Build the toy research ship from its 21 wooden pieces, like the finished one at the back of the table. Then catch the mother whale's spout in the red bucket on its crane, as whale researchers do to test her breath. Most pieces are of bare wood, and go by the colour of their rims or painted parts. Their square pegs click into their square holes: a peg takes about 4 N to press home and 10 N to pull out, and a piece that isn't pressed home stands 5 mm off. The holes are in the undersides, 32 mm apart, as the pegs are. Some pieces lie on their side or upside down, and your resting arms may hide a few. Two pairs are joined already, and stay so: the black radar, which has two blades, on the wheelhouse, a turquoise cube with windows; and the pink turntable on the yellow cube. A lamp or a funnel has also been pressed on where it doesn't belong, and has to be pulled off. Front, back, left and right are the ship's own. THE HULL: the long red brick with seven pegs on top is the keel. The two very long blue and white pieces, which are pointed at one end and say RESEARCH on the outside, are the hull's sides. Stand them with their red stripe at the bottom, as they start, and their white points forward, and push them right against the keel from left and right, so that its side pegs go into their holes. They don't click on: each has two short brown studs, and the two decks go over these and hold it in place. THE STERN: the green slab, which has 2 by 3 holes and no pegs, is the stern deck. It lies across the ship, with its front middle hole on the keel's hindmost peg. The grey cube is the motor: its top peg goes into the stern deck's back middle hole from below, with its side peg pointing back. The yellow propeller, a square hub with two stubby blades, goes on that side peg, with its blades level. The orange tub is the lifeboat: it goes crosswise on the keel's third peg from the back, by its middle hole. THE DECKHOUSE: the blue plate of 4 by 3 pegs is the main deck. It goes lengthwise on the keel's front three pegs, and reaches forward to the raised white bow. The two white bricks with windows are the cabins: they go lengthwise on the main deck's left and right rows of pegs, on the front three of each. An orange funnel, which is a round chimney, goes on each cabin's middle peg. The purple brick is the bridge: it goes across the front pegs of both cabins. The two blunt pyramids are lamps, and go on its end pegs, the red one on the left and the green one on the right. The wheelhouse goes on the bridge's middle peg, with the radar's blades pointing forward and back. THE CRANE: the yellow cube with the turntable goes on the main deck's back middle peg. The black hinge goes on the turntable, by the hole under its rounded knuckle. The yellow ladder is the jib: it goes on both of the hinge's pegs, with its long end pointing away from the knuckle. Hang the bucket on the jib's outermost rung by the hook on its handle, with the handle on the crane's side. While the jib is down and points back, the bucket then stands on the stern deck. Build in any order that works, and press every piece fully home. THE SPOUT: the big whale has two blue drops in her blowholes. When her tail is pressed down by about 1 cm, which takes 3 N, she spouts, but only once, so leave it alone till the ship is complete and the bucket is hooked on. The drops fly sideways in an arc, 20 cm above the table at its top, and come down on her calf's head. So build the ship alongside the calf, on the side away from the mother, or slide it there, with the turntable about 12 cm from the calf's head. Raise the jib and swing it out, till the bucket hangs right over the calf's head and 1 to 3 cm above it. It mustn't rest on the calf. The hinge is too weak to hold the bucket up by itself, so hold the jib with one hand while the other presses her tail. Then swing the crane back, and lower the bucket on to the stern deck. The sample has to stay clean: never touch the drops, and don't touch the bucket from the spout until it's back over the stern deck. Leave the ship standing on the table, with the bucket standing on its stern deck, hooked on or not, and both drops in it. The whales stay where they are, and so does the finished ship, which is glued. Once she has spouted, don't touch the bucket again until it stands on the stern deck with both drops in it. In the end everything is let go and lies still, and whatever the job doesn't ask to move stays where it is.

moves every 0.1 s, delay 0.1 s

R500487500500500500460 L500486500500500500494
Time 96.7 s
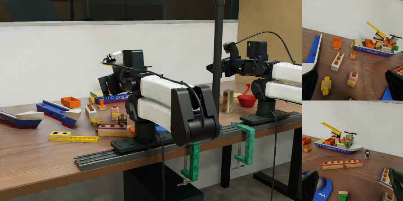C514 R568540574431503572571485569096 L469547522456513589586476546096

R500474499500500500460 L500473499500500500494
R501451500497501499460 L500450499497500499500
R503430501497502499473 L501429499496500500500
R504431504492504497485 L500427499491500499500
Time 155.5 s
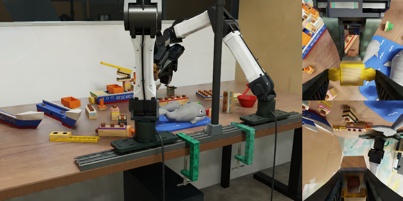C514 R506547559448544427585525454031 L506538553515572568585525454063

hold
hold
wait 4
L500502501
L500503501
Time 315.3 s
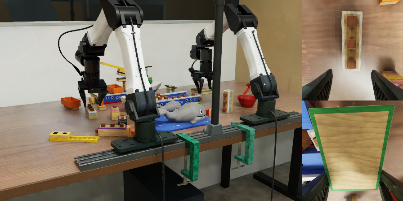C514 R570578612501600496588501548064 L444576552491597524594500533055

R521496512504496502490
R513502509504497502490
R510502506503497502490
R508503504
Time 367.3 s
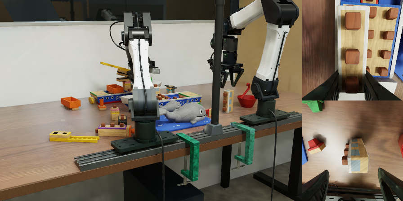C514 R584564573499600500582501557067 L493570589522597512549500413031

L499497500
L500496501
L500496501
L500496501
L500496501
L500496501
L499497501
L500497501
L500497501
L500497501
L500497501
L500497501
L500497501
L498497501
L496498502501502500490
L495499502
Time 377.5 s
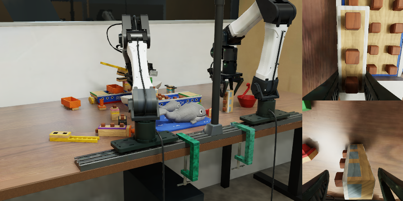C514 R585573573499600500582501558067 L491573589523597510546499411031

L497536483488500501490
L497539481487500502490
L498541479487500502490
L498544477485500503490
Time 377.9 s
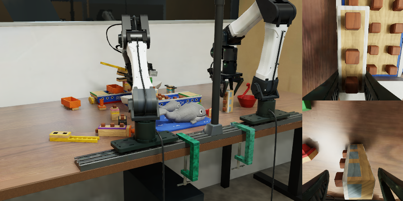C514 R585573573499600500582501558067 L491573589524597510546498411031

L498547474484500503490
L497550473483500503490
L496553471482500503490
L496556469481500503490
L497558467480500503490
L497559465479500504490
L497561463478500504490
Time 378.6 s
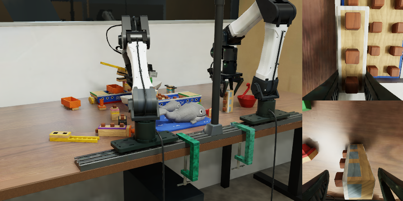C514 R585573573499600500582501558067 L491574589524597510546498411031

L496563462477500504490
L495562462477500504490
L495562463477500504490
L496562463477500504490
L496564461477500504490
L496564461477500504490
L496562462477500504490
L496562463477500504490
L496562463478500504490
L496563462477500504490
L496562462477500504490
L496562463478500504490
L495563462477500504490
L495562463478500504490
L500500500500500500490
hold
L500504497
L499504495
R500500500500500500464 L499503496498500501523
R500500500500500500464 L499501497498500501523
R500500500500500500483 L500501497498500500515
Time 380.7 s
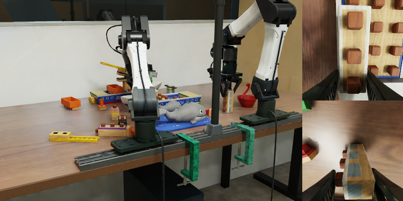C514 R585573573499600500582501558046 L491574589523597510546498411046

R500500500500500500489 L500500498
R500493500500500500489 L499496499
R500485501500500500489 L498492499
R495474503500500502490 L497488500
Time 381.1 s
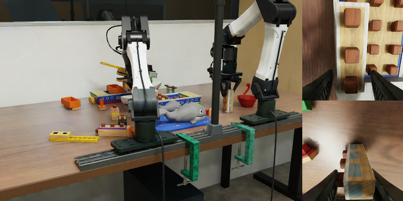C514 R585572573499600500582501558043 L491574589523597508546496411053

R490467505501501504490 L496486501
R478467508501502508490 L495487501
R469471509500503512490 L494488500
R462475508498503514490 L494489499
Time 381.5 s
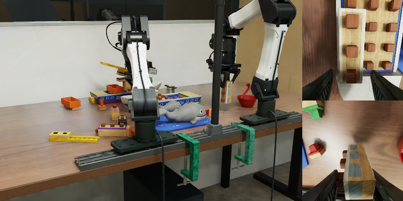C514 R582563576497600501583502556043 L490570589523597508546496411053

R458480504495503515490 L494486499
R456481502494503516490 L494483499
R454481501493503517490 L494481500502500500500
R466486498494502513490 L495486501
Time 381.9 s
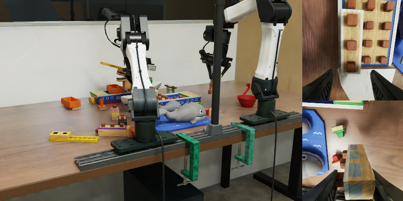C514 R570556581483599500583514554043 L489566588523597508547496412053

R465486496493502512490 L495480500504501500500
R462483496492502513490 L496471500506501499500
R455480498492502515490 L495462500508501499500
R466485496493502512490 L496464501508500499500
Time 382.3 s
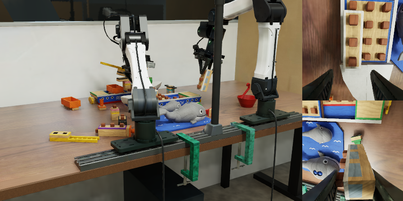C514 R558550582471595495582528551043 L488563588523597509547497412053

R466485493492501512490 L499454501512501498500
R463482493491501513490 L501443501516501497500
R456478494490501515490 L502430499519501497500
R466483492491500512490 L503440498516501497500
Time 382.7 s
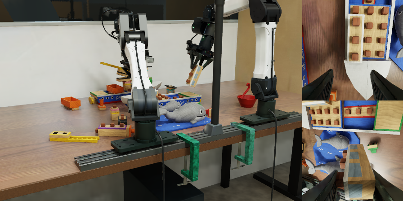C514 R549546583462592492579537548043 L487556589524596515547503412053

R466482490490500512490 L504445495515502497500
R464480489489500512490 L505449494514502496500
R457476489488499514490 L505445493515502496500
R467482489489499511490 L504451493514502497500
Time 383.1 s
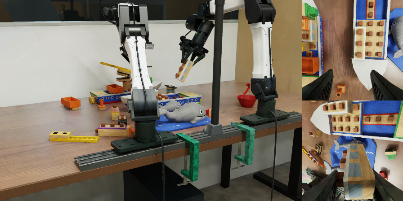C514 R539541583452587486575549544043 L487542590526592528547514413053

R469482487489499511490 L506448491515502497500
R469481486488499511490 L507447487515503496500
R464477485488498512490 L508444485516503496500
R473482486489498510490 L506453487513503496500
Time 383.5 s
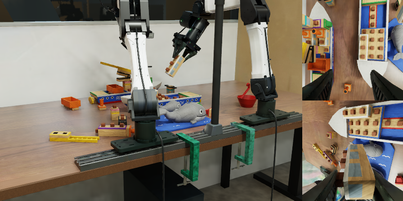C514 R528535582443579479569560539043 L488528589528587541546526415053

R476484486489498509490 L509454481511504493500
R477483486489498509490 L512456476509505489500
R476483486490497509490 L513455473509506488500
R475482484489497509490 L517461470505507484500
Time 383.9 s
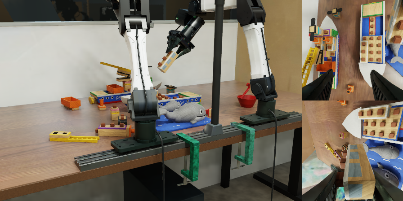C514 R522531580438574474565567535043 L489520585534582546547528416053

R474481484489496509490 L520471468501507480500
R481485486491497507490 L519483471498507476500
R488490488493497505490 L519489472498506474500
R494494491495498503490 L519498472498505475500
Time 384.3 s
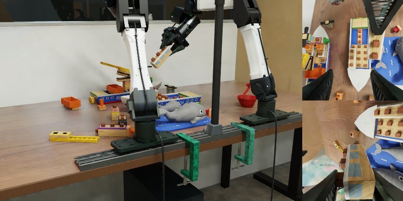C514 R516527578434568468561573532043 L492517578551576541548515413053

R495495492496498503490 L520499473500504478500
R496497492496498502490 L518496477502503481500
R496497492497498502490 L515489482504502487500
R497498493497498502490 L514488488505502491500
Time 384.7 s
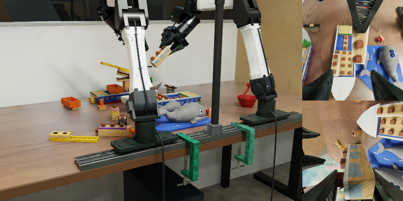C514 R515526577433567466560575530043 L496523571567566535548497412053

R498498496 L515489492505501493500
R499499498 L515490493504501494500
L515491492503501495500
L515491492503501495500
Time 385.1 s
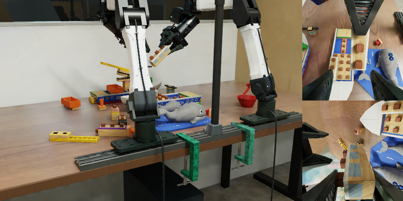C514 R515526576433565465558576529043 L497525571569563536548498412053

L517490492503501495500
L518490492502501495500
L517489492502501496500
L515488491502501496500
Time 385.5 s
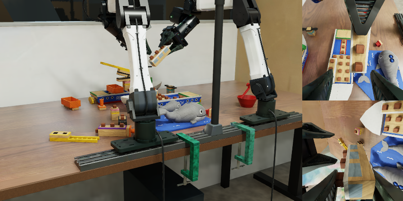C514 R515526576433565464558576529043 L499527572570561536548496413053

L513486491503501497500
L512485491503502497500
L512485492503502497500
L511485492503502498500
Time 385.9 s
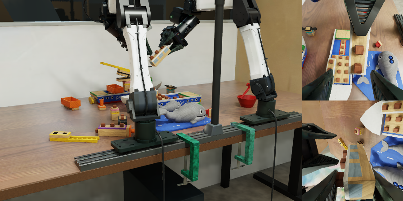C514 R515526576433565464558576529043 L499527571570561536549496413053

L511485492503502498500
L509487493503501498500
L506492495
L503498498
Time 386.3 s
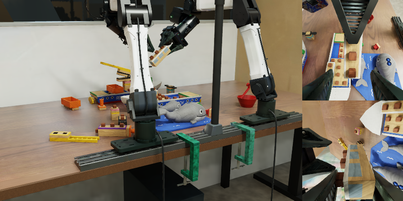C514 R515526576433565464558576529043 L502523569572559538548498412053

L500502500
L500503501
L499502501
hold
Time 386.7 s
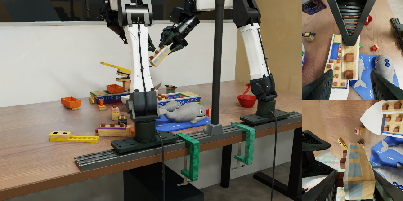C514 R515526576433565464558576529043 L502523569572558537548497412053

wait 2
L502503503
L505505504500501500500
L507506505
L508507505500501500500
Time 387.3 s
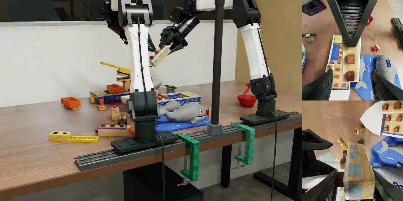C514 R515526576433565464558576529043 L503524570572558538547499412053

L507508506
L507509505
L507508505
L507509504
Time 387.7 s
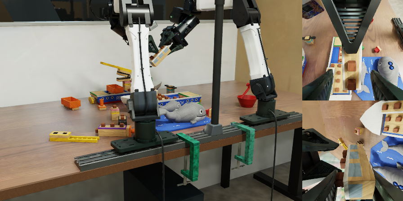C514 R515526576433565464558576529043 L506525572573557538546500411053

L506509504
L506509503
L503506502
L503507502
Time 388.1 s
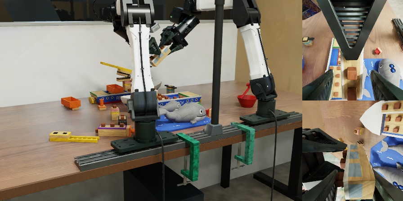C514 R515526576433565464558576529043 L509527573574557537546499411053

L503506503
L503506502
L503507502
L503507503
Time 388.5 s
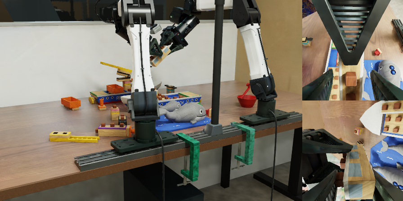C514 R515526576433565464558576529043 L510528574574557537546499411053

L502506503
L501505501
L498503501
L498503500
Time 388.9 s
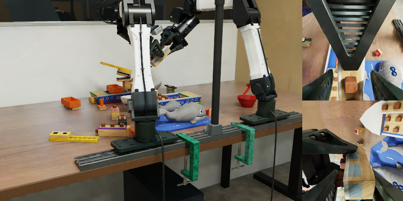C514 R515526576433565464558576529043 L511529575574557537546498411053

L498503501
L498503501
L498502500
L499502500
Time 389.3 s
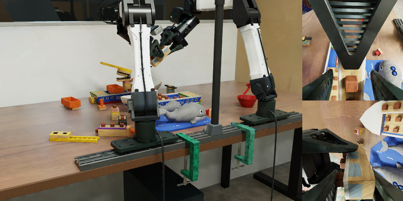C514 R515526576433565464558576529043 L511530575573558537546498411053

hold
hold
hold
hold
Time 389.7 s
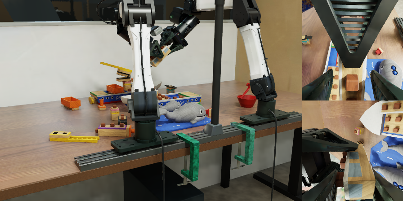C514 R515526576433565464558576529043 L511530575572558537547498412053

L500499500501501500466
L500499500501501500466
L500499500501501500484
L500499500501500500489
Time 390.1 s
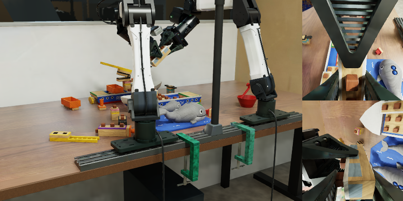C514 R515526576433565464558576529043 L511530575572558537547498412031

L500499500501500500489
L500499500501500500489
hold
hold
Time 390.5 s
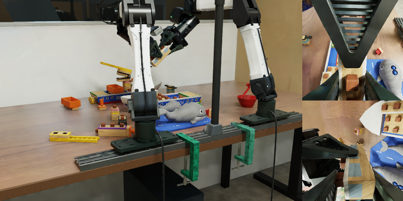C514 R515526576433565465558576529043 L511530575572558537547498412031

hold
hold
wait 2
R500500500500500500515
R500500500500500500515
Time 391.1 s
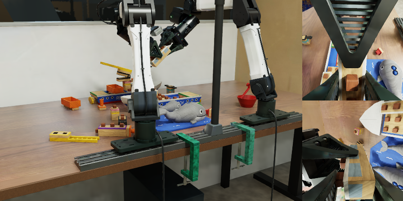C514 R515526576433565465558576529046 L511530575572558537547499412031

R500500500500500500510
hold
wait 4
R503497501
R505495503
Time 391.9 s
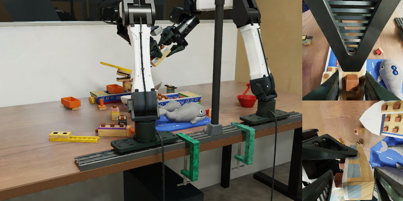C514 R515526576433565464558576529057 L511530575572558537547499412031

R508490506
R509486510502500502500
R512484514503500503500
R514484517503500503500
